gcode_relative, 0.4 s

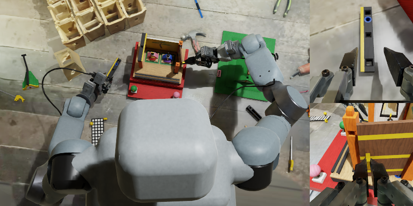R 425 -126 147, -5 87 -48, 100 6 0, 6. L 404 221 39, 62 -34 -70, -51 -86 -3, 36. Camera 13 18 1544, 17 -1 -99, -3 -100 0

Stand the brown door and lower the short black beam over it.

T1 G91 G1 X0.0 Y0.0 Z0.0 A0.0 B0.0 C0.0 S0.0
T2 G91 G1 X0.4 Y-0.8 Z0.8 A0.0 B0.0 C0.0 S37.4
